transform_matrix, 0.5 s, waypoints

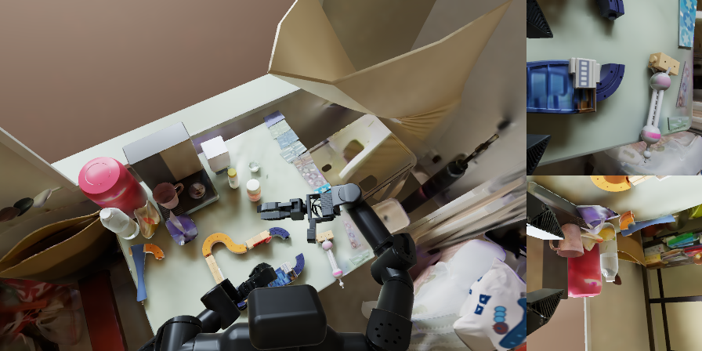R 448 51 302, -1 98 -20, 9 20 98, 56. L 240 -12 86, 31 -56 -77, -87 -49 0, 99. Camera 64 28 1450, 42 1 -91, 0 -100 -1
right matrix: -0.996 0.091 -0.006 0.448 0.012 0.201 0.979 0.051 0.090 0.975 -0.202 0.302; gripper: 0.056
left matrix: 0.373 -0.874 0.312 0.240 -0.668 -0.487 -0.563 -0.012 0.644 0.002 -0.765 0.086; gripper: 0.099

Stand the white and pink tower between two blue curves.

right matrix: -0.818 0.536 0.210 0.388 0.123 -0.194 0.973 0.018 0.562 0.822 0.093 0.262; gripper: 0.058
left matrix: 0.374 -0.873 0.312 0.240 -0.668 -0.487 -0.562 -0.011 0.643 0.002 -0.766 0.086; gripper: 0.098
